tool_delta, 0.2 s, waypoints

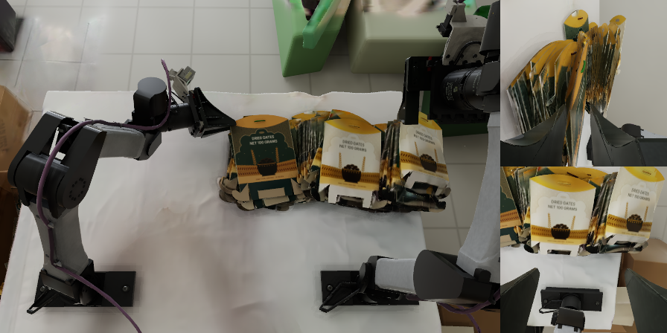R 312 573 307, -3 87 49, 100 1 4, 87. L -38 815 407, 91 26 33, 30 -95 -8, 23. Camera 898, 2 94 34, 100 -2 0

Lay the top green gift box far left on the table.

L497498503500499500499
